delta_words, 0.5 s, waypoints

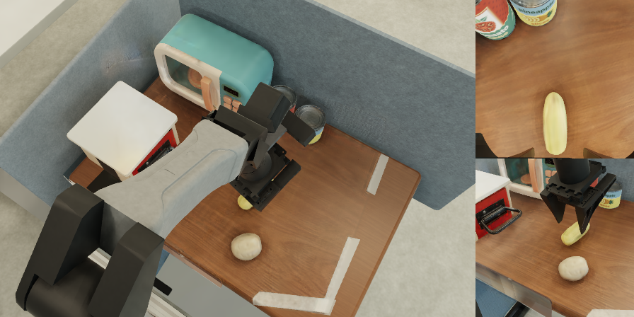R 18 690 270, 25 95 19, 69 -4 -72, 60. Camera 747, 0 90 44, 100 0 0

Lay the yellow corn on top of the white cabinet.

R right 14 down 38 away 17 tipaway 3 tipright 1 open 1
